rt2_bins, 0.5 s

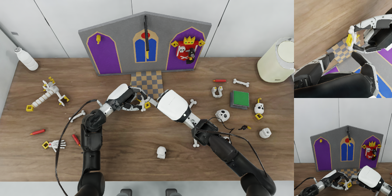R 457 -40 101, 57 29 -77, 25 83 49, 37, tips -10 126 179, -7 184 173, -12 129 110, -34 125 105, -51 127 109. L 481 17 56, -29 -86 -41, 83 -44 35, 31, tips 53 130 170, 49 183 164, 41 131 105, 62 128 97, 78 128 96. Camera 149 0 849, 41 0 -91, -1 -100 0

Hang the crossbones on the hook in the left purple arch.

0 128 128 128 128 128 128 168 128 128 128 128 128 128 128 128 128 128 128 128 128 128 128 114 118 132 110 132 119 255 128 128 128 128 128 128 128 128 128 128 128 128 128 128 128
